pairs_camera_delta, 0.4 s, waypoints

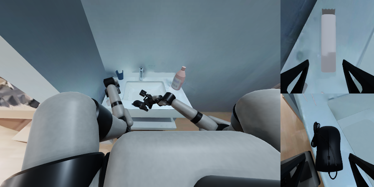R 20 87 656, -64 32 70, 38 -65 65, 89. L -247 3 730, -21 30 93, 90 -31 30, 71. Base. Camera 569, 0 -70 -72

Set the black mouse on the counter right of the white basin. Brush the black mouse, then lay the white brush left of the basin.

R: position x=-11 y=+3 z=+13 rotation rx=+0.5 ry=+0.4 rz=+0.5 | L: position x=-11 y=+5 z=+19 rotation rx=+0.2 ry=-1.0 rz=+0.4 grip=+1 | base forward=+0 left=+0 turn_left=+0.0
